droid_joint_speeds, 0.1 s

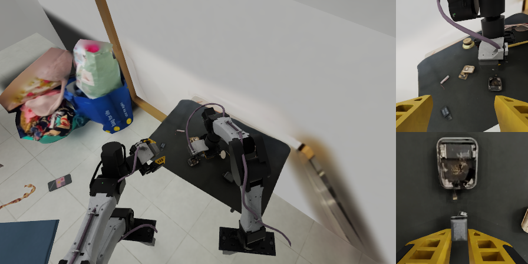R joints 23 120 86 -57 -11 -97, 341 -49 36, -10 18 -98, 87 50 0, 14. L joints 4 41 24 -11 42 36, 253 136 197, 70 -62 -36, -72 -65 -26, 59. Camera -100 -32 930, 53 3 -85, 9 -100 2

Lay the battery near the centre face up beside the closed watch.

[0.01, 0.03, -0.04, 0.01, -0.02, 0.04, 0.92, 0.00, 0.00, 0.00, 0.00, 0.00, 0.00, 0.37]
